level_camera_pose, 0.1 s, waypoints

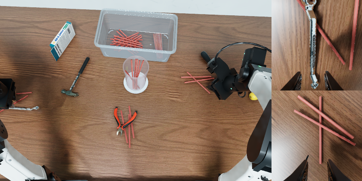R 285 792 371, -33 88 34, 75 3 66, 25. L -442 795 304, 1 100 -2, 1 2 100, 27. Camera 858, 0 91 40, 100 0 0
R571698343467588534575503566025 L389699326501600498501502600027

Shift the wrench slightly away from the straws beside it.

R568696346476594525560494580024 L389708326501600499501501600028
